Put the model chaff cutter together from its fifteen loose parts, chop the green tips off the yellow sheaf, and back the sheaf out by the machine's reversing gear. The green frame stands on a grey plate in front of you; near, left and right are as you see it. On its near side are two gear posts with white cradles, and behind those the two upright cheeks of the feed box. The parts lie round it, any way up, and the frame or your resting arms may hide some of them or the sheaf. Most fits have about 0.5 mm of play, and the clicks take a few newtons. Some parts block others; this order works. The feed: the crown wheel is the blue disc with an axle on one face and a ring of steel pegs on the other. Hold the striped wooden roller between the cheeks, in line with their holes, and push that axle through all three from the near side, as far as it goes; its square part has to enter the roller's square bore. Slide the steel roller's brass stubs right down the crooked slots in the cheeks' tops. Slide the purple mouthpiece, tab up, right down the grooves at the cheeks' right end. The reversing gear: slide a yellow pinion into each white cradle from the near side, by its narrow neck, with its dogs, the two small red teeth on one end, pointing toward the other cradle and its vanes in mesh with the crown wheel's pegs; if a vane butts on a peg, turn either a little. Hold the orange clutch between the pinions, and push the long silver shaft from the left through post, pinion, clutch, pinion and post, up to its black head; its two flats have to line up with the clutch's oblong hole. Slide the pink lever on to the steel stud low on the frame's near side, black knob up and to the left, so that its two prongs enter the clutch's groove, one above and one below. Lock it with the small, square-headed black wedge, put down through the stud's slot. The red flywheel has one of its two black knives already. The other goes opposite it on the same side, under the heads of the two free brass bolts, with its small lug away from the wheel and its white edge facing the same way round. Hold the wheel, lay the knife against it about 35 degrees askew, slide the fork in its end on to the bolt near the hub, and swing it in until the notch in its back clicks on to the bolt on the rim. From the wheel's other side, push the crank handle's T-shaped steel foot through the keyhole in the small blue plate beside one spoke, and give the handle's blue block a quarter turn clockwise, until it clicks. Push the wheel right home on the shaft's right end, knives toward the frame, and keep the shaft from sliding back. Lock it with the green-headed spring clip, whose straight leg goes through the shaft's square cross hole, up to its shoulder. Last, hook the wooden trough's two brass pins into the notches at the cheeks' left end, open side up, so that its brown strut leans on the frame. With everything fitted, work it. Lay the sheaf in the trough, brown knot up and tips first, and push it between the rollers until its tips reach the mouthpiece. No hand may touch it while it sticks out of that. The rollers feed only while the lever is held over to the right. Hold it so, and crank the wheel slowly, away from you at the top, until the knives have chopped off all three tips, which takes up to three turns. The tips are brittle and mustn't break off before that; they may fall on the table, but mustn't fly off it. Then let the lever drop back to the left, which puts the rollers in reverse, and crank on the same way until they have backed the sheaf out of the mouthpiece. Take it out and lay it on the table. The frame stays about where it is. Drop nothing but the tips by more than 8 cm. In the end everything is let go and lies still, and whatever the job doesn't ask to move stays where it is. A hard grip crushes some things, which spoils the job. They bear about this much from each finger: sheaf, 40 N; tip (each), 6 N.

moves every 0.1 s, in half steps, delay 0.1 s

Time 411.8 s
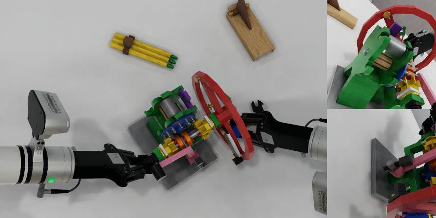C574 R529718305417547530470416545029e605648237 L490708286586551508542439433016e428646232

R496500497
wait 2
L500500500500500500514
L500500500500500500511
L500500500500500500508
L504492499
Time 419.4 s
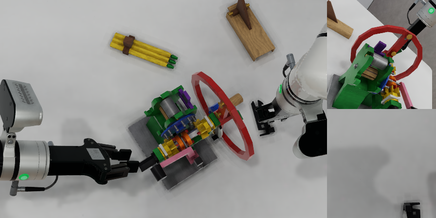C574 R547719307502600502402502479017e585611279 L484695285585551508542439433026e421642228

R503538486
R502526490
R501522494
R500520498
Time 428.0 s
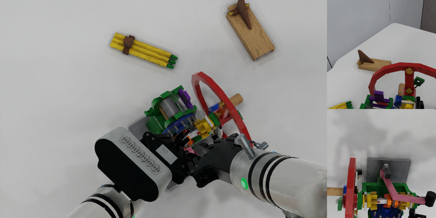C574 R508681286457586528434491426017e594627269 L503689294548564560567517428004e439656201

R503492507517452530500 L487492502535532551497
R506496503515462539500 L487492504535532551497
R505494507514470547500 L487490504535534551497e470490517
R508496510512486555500 L487490504538534550497e469488504
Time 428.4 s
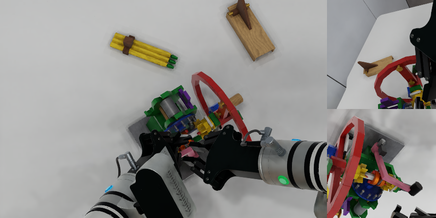C574 R505678284426565517469489406017e615627255 L501687294540564566535556425004e434654203

R510502512506500546500 L487490504540534548497
R511498518503508539500e508564410 L492496501524518527497
R501496514502508545500e468614374 L490498500521516530498
R496498501497508538500 L493496503516512523497
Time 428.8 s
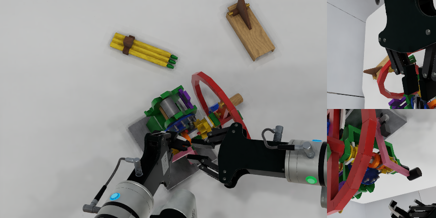C574 R507677287410539519475490404017e620633239 L499686294535559573503577436004e430652203

R491494492495506548500 L493494503519518530498
R491490496502504547500 L491492502528528546498
R492500497493506529500 L494496501519518532498e499500494
R492496497496502509500 L498498502506504509498e508504487
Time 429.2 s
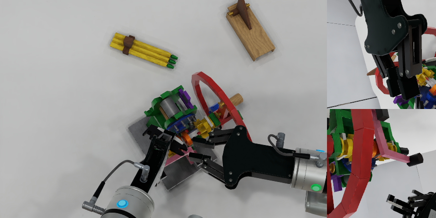C574 R506676286404514522475482405017e610648224 L498685294532557576475582449004e428651204

R498496500
hold
hold
hold
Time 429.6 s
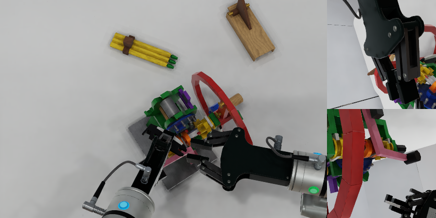C574 R505676286404514522475482405017e610648222 L498685294532556576476583449004e427650202

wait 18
R481484494499514494500 L487500502509508508497
R463468489500530488500 L477500502518518515497
R458450486504534487500 L457506502531528528497
R463450491504536487500 L447506502540536536497e439446442
R480456500510520492500 L446510496541536540497
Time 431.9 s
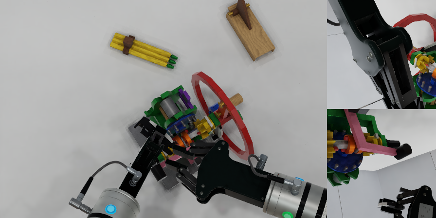C574 R495667282411519541456483412017e615643224 L493684296539544581454585475004e421645196

R505500507502514488500e517442619 L450504497543532541497
R516508513504506489500 L462504495545530543497
R505500505 L470504495545526541497
Re501502492 L479500494546522539497
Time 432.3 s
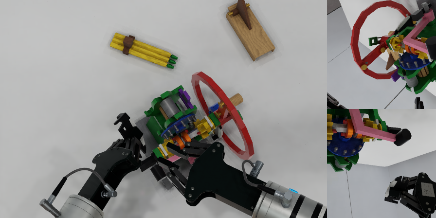C574 R496667283415524546450486415017e618636241 L485683295547529583428568517004e424642183

Re500506488 L481498492545518541497
L485494495543516541498e554518485
L488494498543514541498e526512503
L490492498543514542498
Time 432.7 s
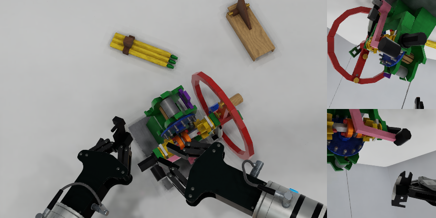C574 R496667283415524546450486415017e618636240 L482683294551517584416529546004e438647176

L494490497543514542498
L496488497542514546498
L499490496542514548498e494504513
L505488497542514548498e482500511
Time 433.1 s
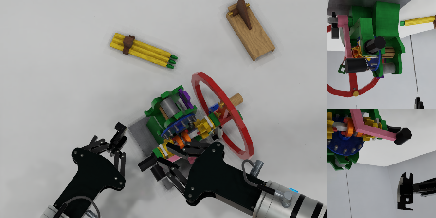C574 R496667283415524546450487414017e618636240 L481681293556509582420481556004e441649177

L505490495538514550498
L507486493537514552498
L509486494539514554498
Re500506490 L511486494539514554498
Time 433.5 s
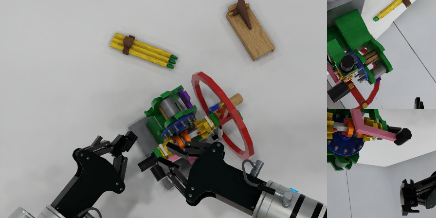C574 R496667283415524546450487414017e618636240 L483679291561509579442438552004e439649178

Re500506488 L511484494539512554498e476490498
L509486496531510542498e472488497
L505492497521508530498
L502496500511504516498
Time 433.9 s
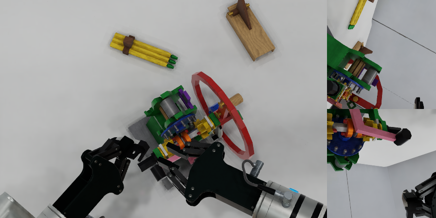C574 R496667283415524546450486415017e618637239 L485677290564511576470413538004e437648178

L498496502
hold
hold
hold
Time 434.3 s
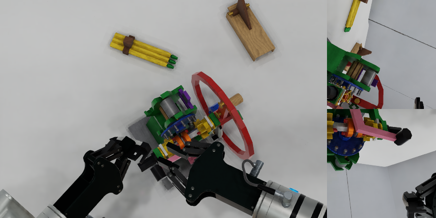C574 R496667283415524546450487414017e618637240 L485677290564512576471412538004e436648178

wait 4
R486502508492502501500
R473506513488502500500
R471498513492500499500
R476500510
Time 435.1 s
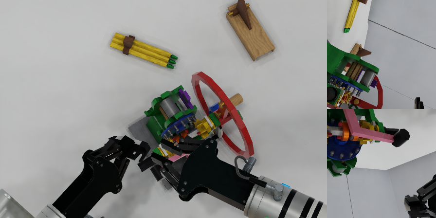C574 R493669285416528546448481417017e615636245 L485677290564512576472412537004e436648178

R480500507
R483504505
R484504507
R489500504e491510496
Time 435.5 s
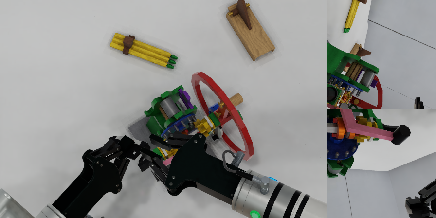C574 R489670287415528546449481416017e612637249 L485677290564512576471412537004e436648178

R491500504e493510495
R489504504
R489504504
R493498503500500502483
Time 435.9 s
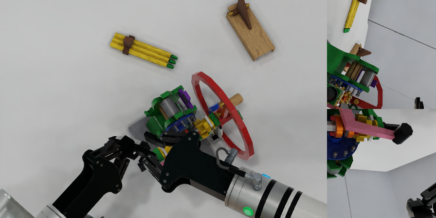C574 R488670288415528546449481416017e610638249 L485677290564512576471412537004e436648178

R498498502500500500483
R500498500500500500492
R500498500500500500492
R500500500500500500492
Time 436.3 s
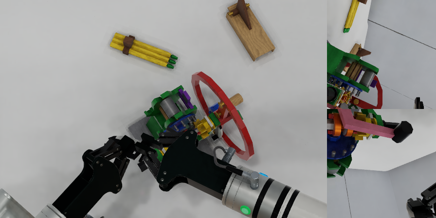C574 R487670288415528546449481416008e610639249 L485676290564511576471412537004e436648178

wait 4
L500500500500500500514
L500500500500500500510
L500500500500500500506
hold
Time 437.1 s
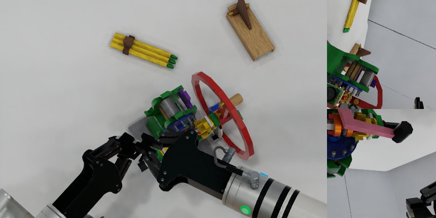C574 R487670288415528546449481416008e610638249 L485676290564511576471412537013e436647177

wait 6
L486498479
L469496460
R509506506495488495492 L470514464516508515516
R521512510488476490492 L484530475531518530516
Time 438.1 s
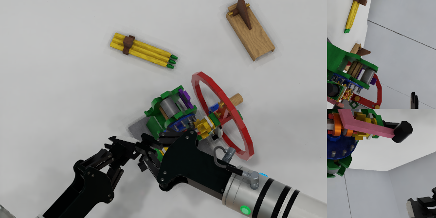C574 R487670287414529542452478415009e611633253 L480677285565511575478408533018e435646177

R540518528486460479492 L498536489537524533510e475516550
R551524534481448472492 L506534499541526534500e468516563
R555522545490448464492 L508538503540528536500
R550520538499448461492 L508538503540528538500
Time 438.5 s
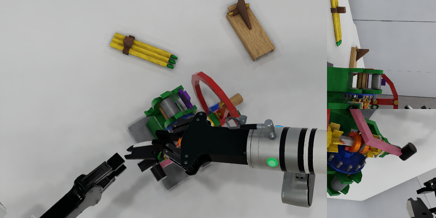C574 R496676291413549507477472407008e610613267 L480685283575509565508400505028e431649186

R539514532508448459492 L508538501540528538500
R535512529514450458492 L508540499540526538500
R526508523520450459492 L508540501542526538500
R523508518522452457492 L508540501542528538500
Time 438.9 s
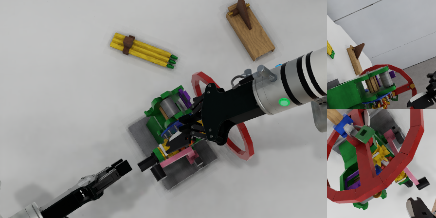C574 R505680296434573483506483402008e595597278 L481693283583514554534411470028e428650199

R519508516524452458492 L506538501540528538500e477492557
R518508515526452460492e406476513 L506538501540526538500e481490549
R518510513526452460492e408488505 L504540503539526540500
R520512512524454460492 L506542501539526540500
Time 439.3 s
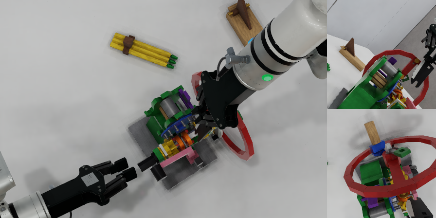C574 R510682300466592482536494407008e576590282 L482701283587524543547438438028e425650209

R513508508520464467492 L521536508529520528500
R507506505515472474492 L534534512519512518500
R504504501506484487492e476512498 L540522513508506510500
Re500518502 L536514513
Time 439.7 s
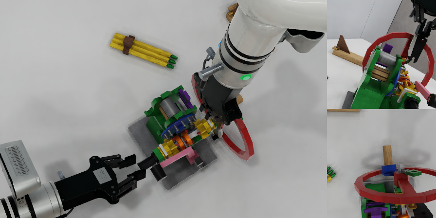C574 R512683302487598488554497416008e564588281 L487708286587531538549456424028e426650214

R505504497 L521504508500502500472
R504504499 L508502499500502500472
L500504500500500500485
L500504500500500500485
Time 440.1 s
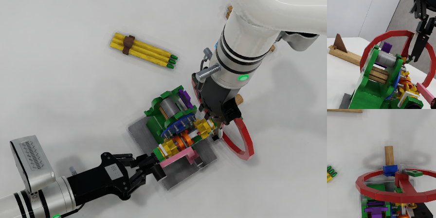C574 R513684302487598487554496416008e564590281 L490708287587530538548457424016e428651215

L500504500500500500485
hold
hold
hold
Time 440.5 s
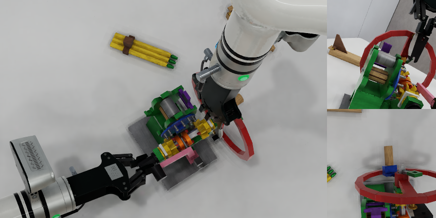C574 R513684302487598487553496416008e564590281 L490708287588530538548457424016e428651214

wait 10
L500504500511500508490
L498504500523500517490
L498504500529498520490
L498504500529498520490
L498504502529498520490
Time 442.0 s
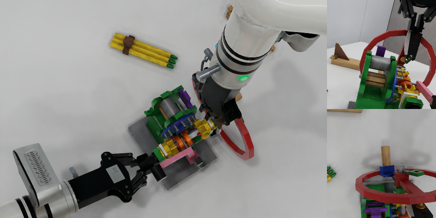C574 R513684302487598487553496416008e564590281 L490708287584533544552479417016e429652208

L498504502529500520490
L498504502527498517490
L498504500527498517490
L498504500527498519490e504498468
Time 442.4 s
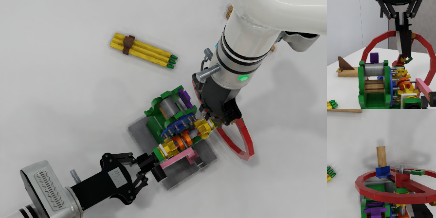C574 R513684302487598487553496416008e564590281 L490708287579533551553505415016e431652201

L498504502527498519490e501496472
L496504499516498511490
L498504500
L498504500
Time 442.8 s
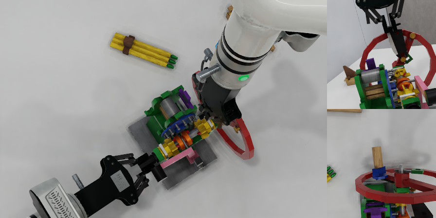C574 R513684302487598487553496416008e564590281 L490708287576533556552520417016e432652197

L498504500
L498504500
L498504500
L498504500
L498504500
L498504500
L498504500
L498504500
L498504500
L498504500
R505500505501502496492 L498504500
R512500510501502492492 L498504500
R512500510501500492492 L498504500
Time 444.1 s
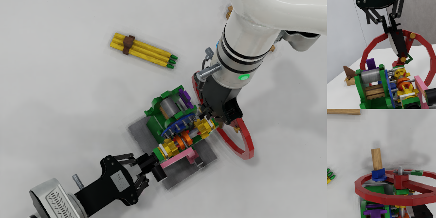C574 R514684303490599487552495415008e563590281 L490708288576533556552520417016e432652197

R508498510 L498504500
R507502507 L498504500
R505504505 L498504500
R504510501e504518503 L498504500
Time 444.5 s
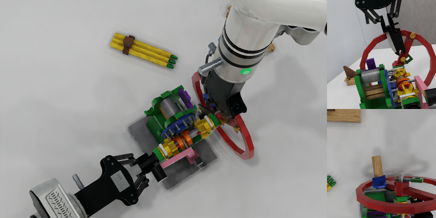C574 R516684304491599487552494415008e562591281 L490708288576533556552520417016e432652197

R502512500e504520503 L498504500
R505516497 L498504500
R505514497 L498504500
R502512498 L498504500
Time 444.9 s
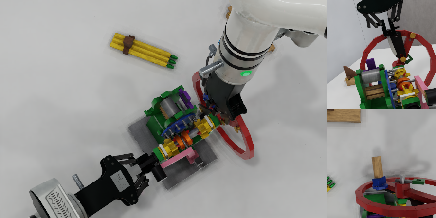C574 R516686304491599487552494415008e562593281 L490708288576533556552520417016e432652197

R502510500 L498504500
R502510500 L498504500
R500510500 L498504500
R500506500 L498504500
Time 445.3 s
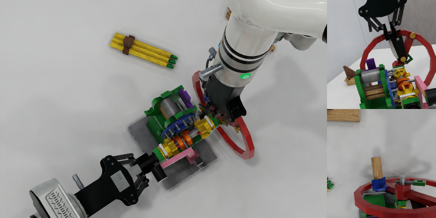C574 R516688304491599487552494415008e562594281 L490708288576533556552520417016e432652197

L498504500
L498504500
L498504500
L498504500
L498504500
L498504500
L498504500
L498504500
L498504500
L498504500
L498504500
L498504500
R505498497508500510492 L498504500496500499490
R509496494515500519492 L498504500
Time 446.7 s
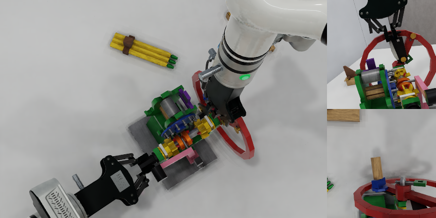C574 R516689303490599490552497415008e567593281 L490708288576533556553519417016e432652197

R511494494521500520492 L498504500496500499490
R509494494521500516492 L498504500
R509496494522498514492 L498504500496500497490
R509496494520498514492 L498504500494500497490
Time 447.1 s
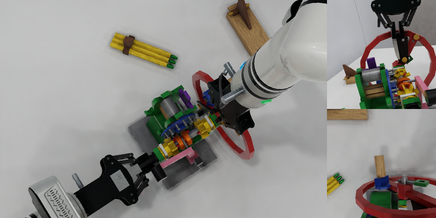C574 R518688302477597504551515415008e582589281 L490708288577533555553517417016e431652198

R507496495518498511492e550500491 L498504500494500499490
R507498495515500509492e544508492 L498504500496500499490
R507500493511498508492 L498504500496500499490
R507500495511498506493 L498504500
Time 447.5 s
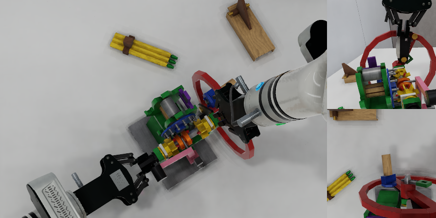C574 R518688300470594514550528418008e590588280 L490708288577533554553513416016e431652198

R505500495511500506492 L498504500496500499490
R503498496511498506493 L498504500494500497490e486494508
R503498496511498506493e528522493 L498504500e486494508
R503500496511500506493e530528491 L498504500496500499490
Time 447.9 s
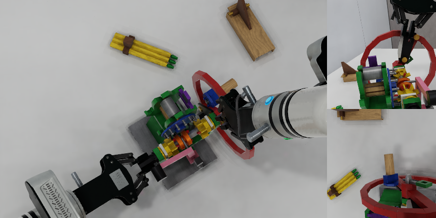C574 R519687300466591522549537421008e595588278 L490708288578533553553510416016e429652199

R505504493509500506493 L498504500494500499490
R505502493509498506492 L498504500
R505502495507500505493 L498504500496500499490
R503502494505500505492 L498504500494500497490
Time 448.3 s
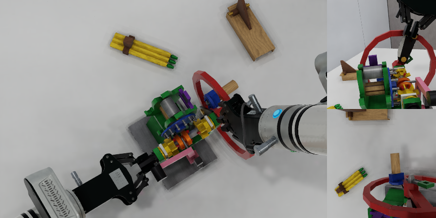C574 R519688299462588528547544424008e599593277 L490708287578534552553507416016e428651200

R503500496506500503493 L498504500494500497490
R503500496506500503493
R503502496508500503492e520530489 L498504500
R503502496507500505492e523534488 L498504500
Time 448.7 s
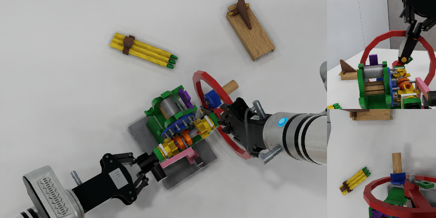C574 R520688298460586532546549426008e602596276 L490708287579533552553505415016e428651201

R503502496 L498504500
L498504500
L498504500
L498504500
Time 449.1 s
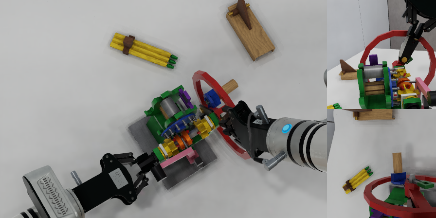C574 R520688298458585533545551427008e604599275 L490708287579533552553505415016e428651201

L498504500
L498504500
L498504500
L498504500
L498504500
L498504500
L498504500
L498504500
L498504500
R500500500500502500514 L498504500
R500500500500502500506 L498504500
L498504500
L498504500
L498504500
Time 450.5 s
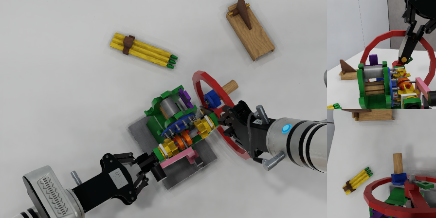C574 R520688298458585533545551427014e604599275 L490708287579533552553505415016e428651201

L498504500
L498504500
L498504500
L498504500
L498504500
L498504500
L498504500
L498504500
L498504500
L498504500
L498504500
L498504500
L498504500
L498504500
L498504500
R505490497 L498504500
R509482494 L498504500
R513480494 L498504500
R508486499 L498504500
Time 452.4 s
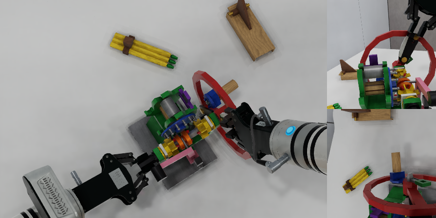C574 R521686296458585533545551426014e605597274 L490708287579533552553505415016e428651201

R506490501 L498504500496500499514
R504488499 L498504500496500499511
R507486497 L498502500498500500508
R507484497 L502494498
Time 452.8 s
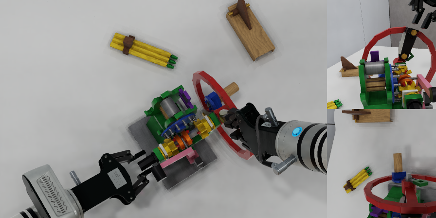C574 R522684296458585533545551426014e607595273 L489709288578535551554504416026e428651201

R507486497 L502496498
R504490501 L502496498
R502496502
hold
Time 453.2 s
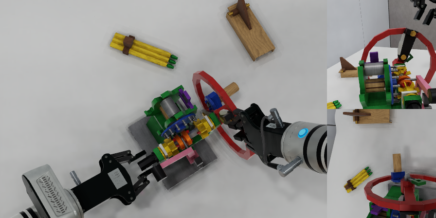C574 R523682295458585533544551426014e609593272 L490709287579534551553504415026e428651201

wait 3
R504496511494502513500 L485494491
R509496518487504524500 L473488481
R526498537479514539500 L467472482
R529496544473518550500 L470456484
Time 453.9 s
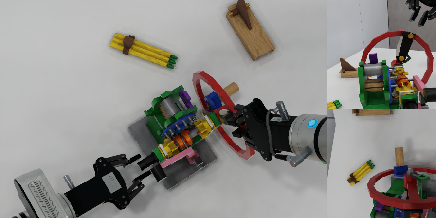C574 R523682295444579524537550422014e615593267 L486705285579534551553503415026e425649198

R534494561479528547500 L483446491
R521486561489526539500e568604427 L491470496
R534500547477532549500e567654399 L496472497
R542520536472544552500e544648392 L498482500
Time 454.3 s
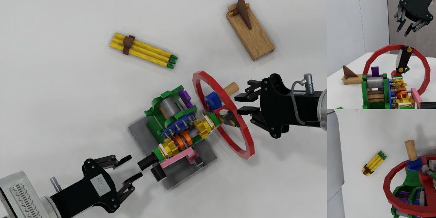C574 R526677307427562526513551415014e624603255 L484697283579534551553502415026e421646194

R540530538473554548500 L498492502e486488499
R530532536481554539500 Le489492502
R531534544485556536500
R529544544484558530540
